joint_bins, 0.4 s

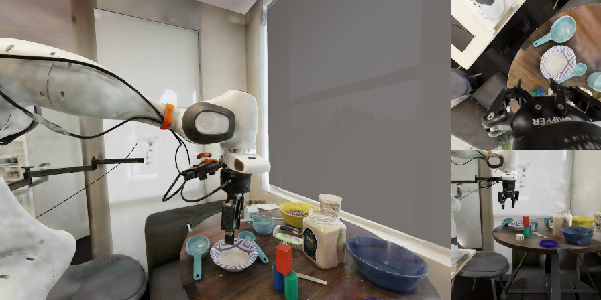R joints -10 -21 -1 -127 0 103 32, 419 -74 158, -6 3 -100, 66 75 -2, 72. Camera 216 -460 400, 43 90 -7, 90 -44 -2

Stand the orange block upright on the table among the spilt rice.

121 150 128 152 127 134 153 172
